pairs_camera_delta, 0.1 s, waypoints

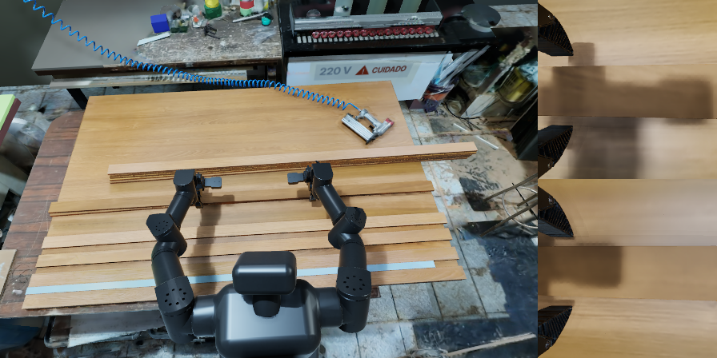R 209 66 1570, 0 41 91, -6 -91 41, 77. L -338 95 1554, 0 40 92, 6 91 -40, 78. Camera 1424, 0 -50 -87

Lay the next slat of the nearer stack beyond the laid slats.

R: position x=+1 y=+2 z=+0 rotation rx=-0.5 ry=-0.1 rz=+0.0 grip=-27 | L: position x=+0 y=+2 z=+0 rotation rx=-0.5 ry=+0.1 rz=+0.0 grip=-29
